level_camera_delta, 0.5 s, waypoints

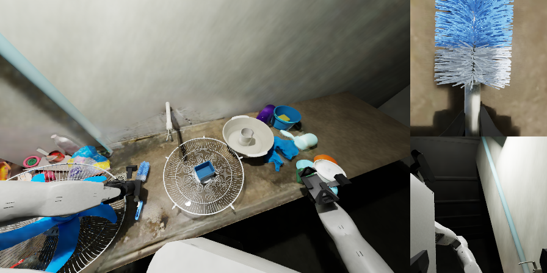R 410 481 171, -57 -81 12, -6 19 98, 89. L -352 695 209, 0 93 38, 100 -1 2, 11. Base. Head 15 52. Camera 730, 0 79 61, 100 0 0

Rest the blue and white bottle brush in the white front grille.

R500500500500501499501 L543424513501518502490 B500500500
